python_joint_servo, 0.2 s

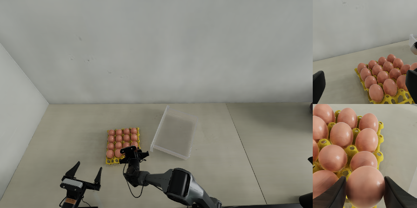R joints 69 122 -72 -79 48 112, 317 65 79, 81 6 -58, 20 -97 17, 43. L joints -9 1 0 -21 10 28, 182 254 215, 97 -21 -12, -22 -97 -13, 98. Camera -49 -26 968, 63 -4 -78, -3 -100 3
right.servo_j([1.207, 2.124, -1.253, -1.386, 0.843, 1.955])
right.gripper.move(0.043)
left.servo_j([-0.159, 0.019, 0.006, -0.365, 0.179, 0.490])
left.gripper.move(0.098)

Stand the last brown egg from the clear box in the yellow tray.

right.servo_j([1.200, 2.160, -1.246, -1.437, 0.820, 2.021])
right.gripper.move(0.038)
left.gripper.move(0.099)
